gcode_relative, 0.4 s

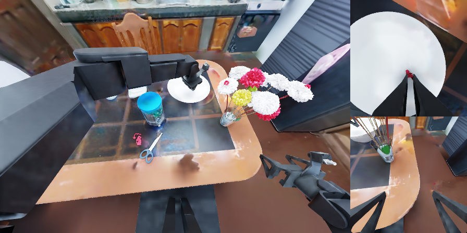R 271 -363 102, 79 0 -62, 0 -100 1, 99. L 648 -73 95, 17 -26 -95, -84 -54 0, 11. Base. Camera 216 27 509, 50 0 -87, 1 -100 0

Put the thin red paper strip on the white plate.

T1 G91 G1 X0.0 Y0.0 Z0.0 A0.0 B0.0 C0.0 S99.2
T2 G91 G1 X1.7 Y-2.7 Z-7.1 A0.1 B0.1 C0.2 S0.0
